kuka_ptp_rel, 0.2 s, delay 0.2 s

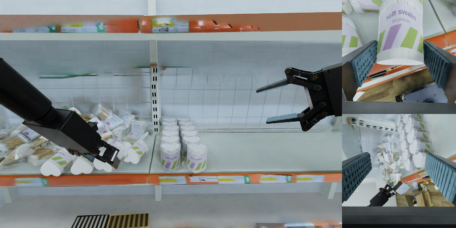R joints 47 6 -105 133 69 67, 474 -229 219, 57 72 -39, -17 -37 -92, 70. L joints -49 45 -100 72 -89 140, 480 176 62, 56 -19 -81, -33 -94 0, 58. Torso joints 54. Base. Camera 93 0 318, 95 -1 -30, -1 -100 0

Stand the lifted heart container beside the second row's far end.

R: GRIP(72.5)
L: PTP_REL {A1 -1.43, A2 7.79, A3 1.78, A4 7.08, A5 2.80, A6 2.07}
L: GRIP(52.7)
